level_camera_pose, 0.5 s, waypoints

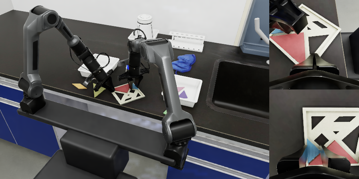R -5 710 926, -3 100 -2, -89 -4 -46, 27. L -112 708 892, 55 81 -20, -39 4 -92, 0. Camera 730, 0 62 78, 100 0 0
R499677482497600498411496454027 L472677473555581480461504408000

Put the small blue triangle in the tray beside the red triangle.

R498678482497600498412496453040 L471678473554582482462504408000
